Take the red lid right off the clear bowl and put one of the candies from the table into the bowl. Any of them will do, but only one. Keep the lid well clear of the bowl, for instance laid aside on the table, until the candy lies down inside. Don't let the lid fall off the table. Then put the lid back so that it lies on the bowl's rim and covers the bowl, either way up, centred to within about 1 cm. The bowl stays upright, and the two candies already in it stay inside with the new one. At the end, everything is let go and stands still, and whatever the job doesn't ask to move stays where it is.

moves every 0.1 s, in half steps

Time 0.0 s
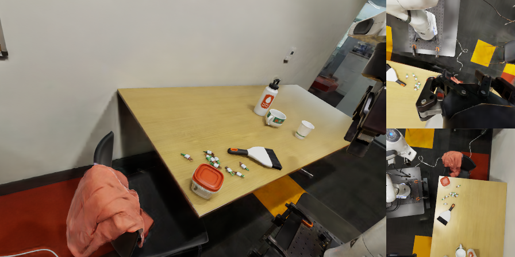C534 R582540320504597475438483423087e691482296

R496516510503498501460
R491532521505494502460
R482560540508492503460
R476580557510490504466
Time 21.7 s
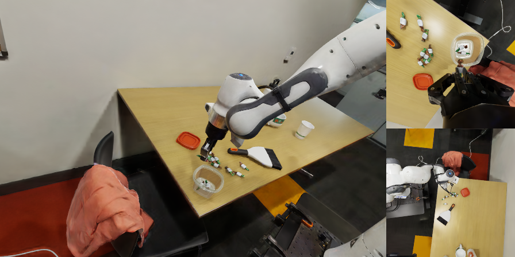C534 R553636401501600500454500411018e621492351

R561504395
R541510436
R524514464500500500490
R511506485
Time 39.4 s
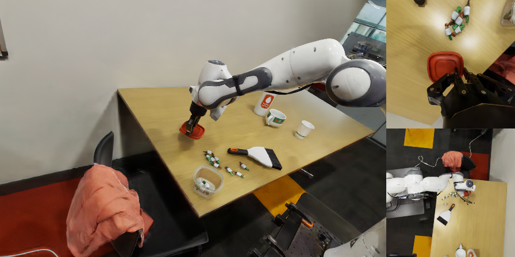C534 R539643447499600500460500409022e612519372

R545414339
R551444317
R555464311502504499490
R558472313
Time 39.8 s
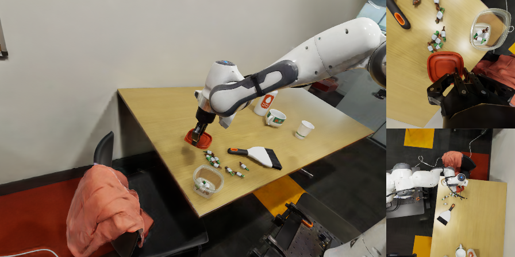C534 R544637421501600498459499409022e617502361

R558472319503504503490
R554468325503504503490
R547470345505504502490
R539472363506504504490
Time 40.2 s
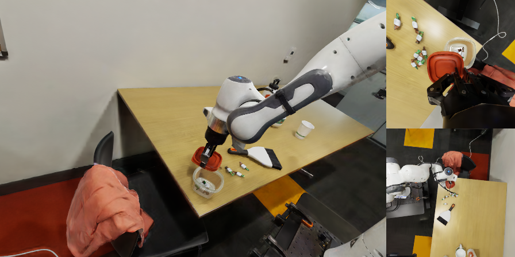C534 R552637396502600497459498409022e621491351

R527488396506504504490
R517502424504504505490
R503510464504504505490
R491512495504504505490
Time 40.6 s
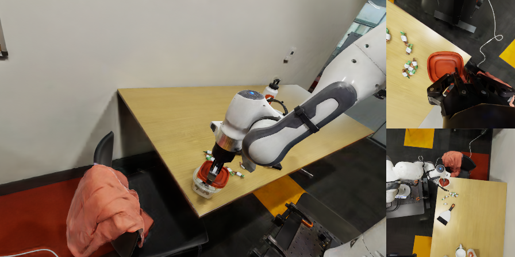C534 R558639378502600498458499409022e624486344

R482504514504504505490
R477498522504504505490
R473494524504504505490
R473494524503504503490
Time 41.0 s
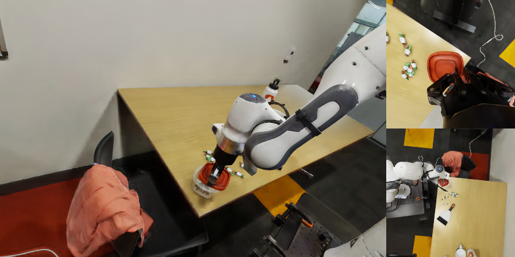C534 R559639377502600498458499409022e624486344

R473494524
R473494524
R475494523
R478498520
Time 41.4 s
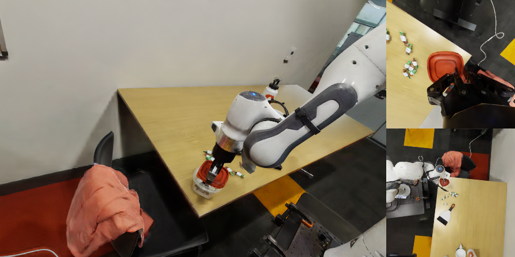C534 R557638379500600499457499410022e624487344

R486502512
R493506505
R497506499
R501504497
